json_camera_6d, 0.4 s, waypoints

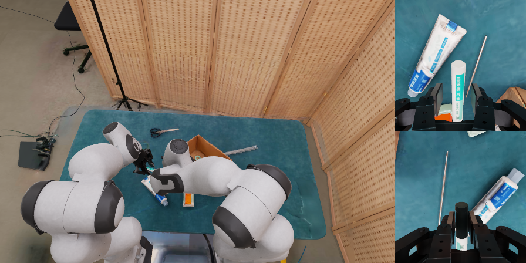R -142 208 1178, -23 47 85, -32 79 -52, 15. L -233 182 1189, 33 60 73, 31 -80 52, 34. Camera 1245, 2 -54 -84
{"right": {"position": [-0.142, 0.208, 1.178], "rotation": [0.920, 0.391, 0.028, -0.320, 0.791, -0.522], "gripper": 0.015}, "left": {"position": [-0.233, 0.182, 1.189], "rotation": [-0.890, -0.057, 0.452, 0.314, -0.797, 0.516], "gripper": 0.034}}

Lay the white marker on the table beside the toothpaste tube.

{"right": {"position": [-0.141, 0.208, 1.178], "rotation": [0.922, 0.387, 0.031, -0.316, 0.794, -0.520], "gripper": 0.000}, "left": {"position": [-0.233, 0.180, 1.189], "rotation": [-0.891, -0.053, 0.451, 0.311, -0.795, 0.521], "gripper": 0.000}}
